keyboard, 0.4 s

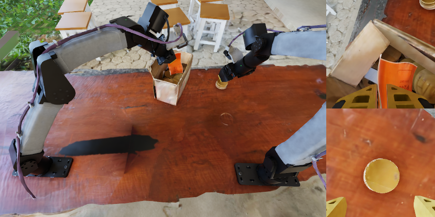R 292 467 482, -15 91 39, 93 0 37, 63. L 35 386 522, 59 70 42, 30 29 -91, 5. Camera 552, -2 84 55, 100 2 0

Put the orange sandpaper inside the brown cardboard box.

L> f1 z18
